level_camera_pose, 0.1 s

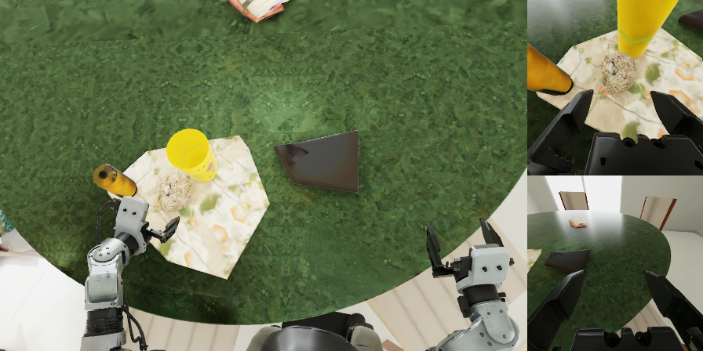R 255 707 115, -8 26 96, 100 2 8, 82. L -316 809 173, 28 69 67, 93 -3 -37, 81. Camera 866, -11 95 30, 99 11 0
R564677279492526596600502508082 L421702293528569567593497463081

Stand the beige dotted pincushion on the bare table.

L420702295527568568593499464082
